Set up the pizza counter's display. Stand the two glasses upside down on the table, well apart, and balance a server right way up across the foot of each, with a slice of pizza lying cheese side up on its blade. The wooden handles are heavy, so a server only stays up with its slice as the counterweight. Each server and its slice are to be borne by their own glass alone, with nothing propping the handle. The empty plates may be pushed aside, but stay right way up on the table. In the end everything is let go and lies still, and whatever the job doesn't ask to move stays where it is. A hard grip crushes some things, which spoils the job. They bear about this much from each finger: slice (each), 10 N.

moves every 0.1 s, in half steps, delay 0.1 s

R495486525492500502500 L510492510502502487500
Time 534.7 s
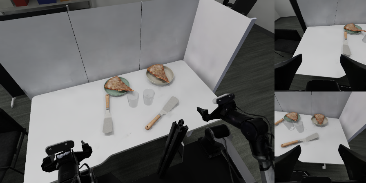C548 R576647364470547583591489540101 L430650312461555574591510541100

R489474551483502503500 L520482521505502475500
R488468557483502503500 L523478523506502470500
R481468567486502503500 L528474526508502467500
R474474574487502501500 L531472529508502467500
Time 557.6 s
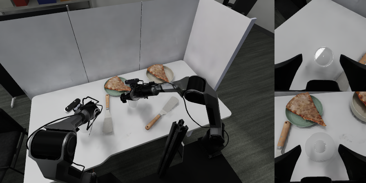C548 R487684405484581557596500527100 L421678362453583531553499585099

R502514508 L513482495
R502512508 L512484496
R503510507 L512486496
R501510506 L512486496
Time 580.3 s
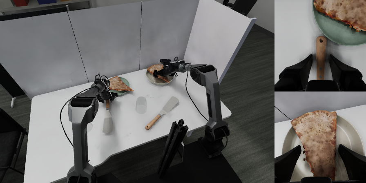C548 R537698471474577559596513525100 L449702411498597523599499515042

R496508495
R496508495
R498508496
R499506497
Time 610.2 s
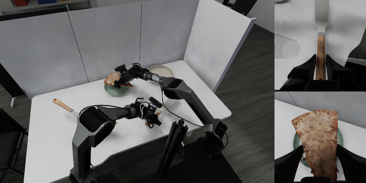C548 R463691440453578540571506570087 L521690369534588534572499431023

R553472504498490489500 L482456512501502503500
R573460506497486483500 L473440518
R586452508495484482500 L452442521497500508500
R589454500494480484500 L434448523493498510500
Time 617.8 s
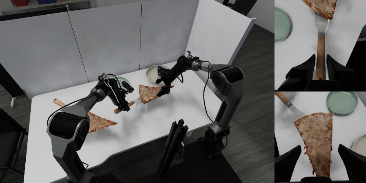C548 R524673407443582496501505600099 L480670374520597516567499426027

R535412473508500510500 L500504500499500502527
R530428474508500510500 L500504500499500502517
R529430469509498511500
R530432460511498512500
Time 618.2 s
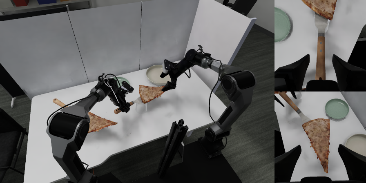C548 R529659406440580501502500600099 L480670374520596517567499426059

R529432454511498512500
R518454466508498510500 L493480495
R509478477501498506500 L488454489501502498500
R503494485 L484430482504502498500
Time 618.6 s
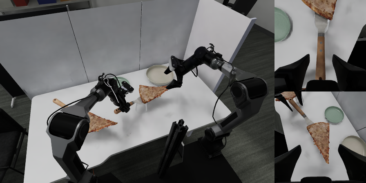C548 R533649401436576507502492600099 L480670374520596517567499426059

R503498488 L481412478509500497500
R502500489 L488432482509500497500
R502500489 L487434477513500495500
R501498491 L485434473516500494500
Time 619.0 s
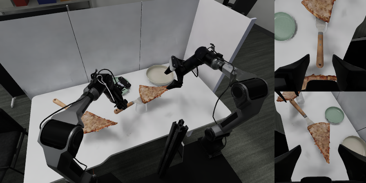C548 R533649400435576507501493600099 L478658370522596520567500426059

R501498496 L484434467519500494500
L491458474511500495500
L494470474509500494500
L494476474509500494500
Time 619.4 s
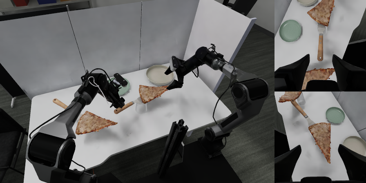C548 R533648399435576506501493600099 L475648367524593529567506426059

L494474474511500495500
L496474481512500493500
L498478484511500495500
L499482487509500494500
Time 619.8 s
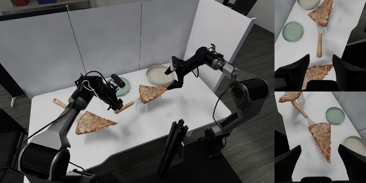C548 R533648399435576506501493600099 L474645363526591533567508426059

L498482489508500496500
L500482490508500496500
L500482490508500496500
L498486492506500495500
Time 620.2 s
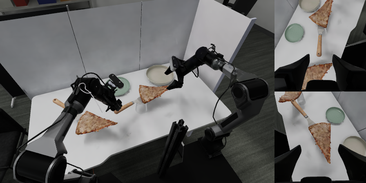C548 R533648399435576506501493600099 L474642361527589537567510426059

L501492496505500496500
L501496498
L503498499
hold
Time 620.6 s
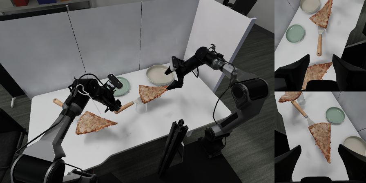C548 R533648399435576506501493600099 L473641360528588538567511427059

L503496499
L503496499
hold
hold
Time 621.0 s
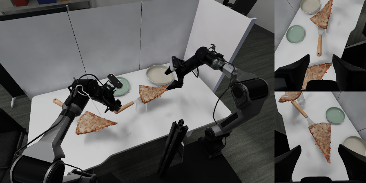C548 R533648399435576506501493600099 L473640360528588539567511427059

hold
hold
hold
hold
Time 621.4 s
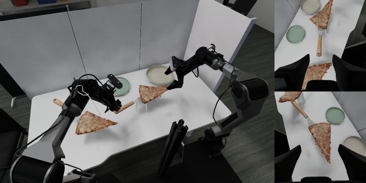C548 R533648399435576506501493600099 L473640360529587539567511427059

hold
hold
hold
hold
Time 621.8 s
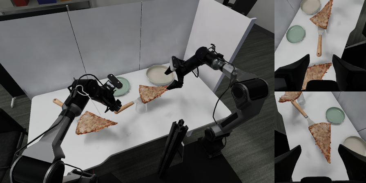C548 R533648399435576506501493600099 L473640360529587539567511427059

hold
hold
hold
hold
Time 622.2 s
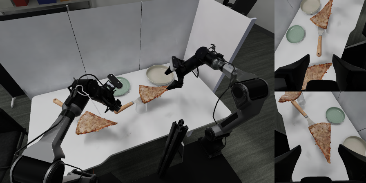C548 R533648399435576506501493600099 L473640360529587539567511427059

done
